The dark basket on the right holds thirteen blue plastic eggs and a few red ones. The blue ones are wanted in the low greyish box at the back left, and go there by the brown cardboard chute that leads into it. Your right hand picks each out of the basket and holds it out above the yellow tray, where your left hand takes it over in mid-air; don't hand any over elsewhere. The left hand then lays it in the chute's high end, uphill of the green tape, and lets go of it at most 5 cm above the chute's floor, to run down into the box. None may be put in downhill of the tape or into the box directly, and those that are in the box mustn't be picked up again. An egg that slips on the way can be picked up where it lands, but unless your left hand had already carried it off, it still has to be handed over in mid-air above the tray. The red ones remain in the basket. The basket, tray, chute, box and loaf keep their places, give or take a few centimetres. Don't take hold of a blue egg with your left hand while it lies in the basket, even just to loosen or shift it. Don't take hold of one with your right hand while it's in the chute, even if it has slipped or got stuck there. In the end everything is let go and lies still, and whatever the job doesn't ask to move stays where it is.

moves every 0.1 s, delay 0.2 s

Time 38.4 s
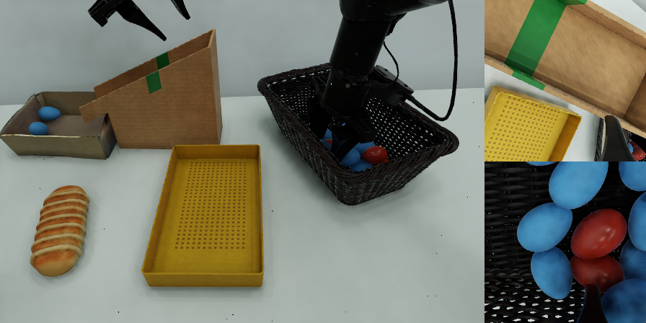C541 R530593361488599501533505406051 L473548382539587530578451540038

R493504501 L503497490497499496500
R492503501 L502498490497498496500
R492502502 L502498490497498496500
R492500502 L502499493498499497500
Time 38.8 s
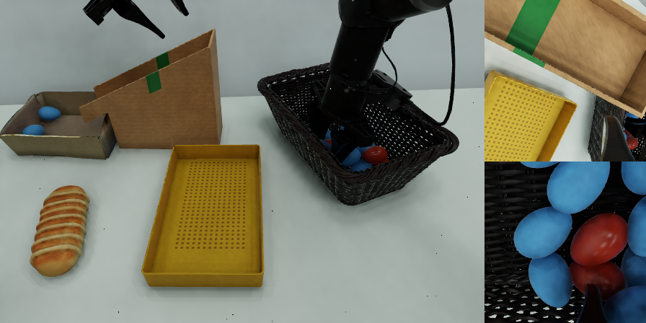C541 R530595361488599501533505406051 L474546379541586529576450542038

R492499502 L503500496498499497500
R492499502 L503501497
R492499502 L502502498
R492499502 L502502498
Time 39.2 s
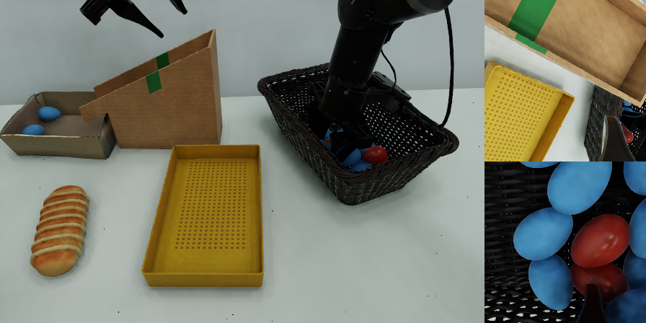C541 R530595361488599501533505406051 L474545377543586529574448544038

R494499502 L502502498
R495499501 L502502498
R498498501 L501501499
R499498501
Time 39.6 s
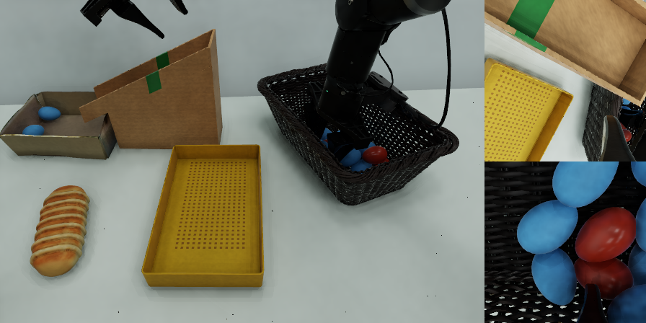C541 R529595362487599501534506406051 L474545377544585528573448545038

hold
R500499501
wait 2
R501499501500500500492 L501501496498499498527
R500499501500500500492 L502502492496497495527
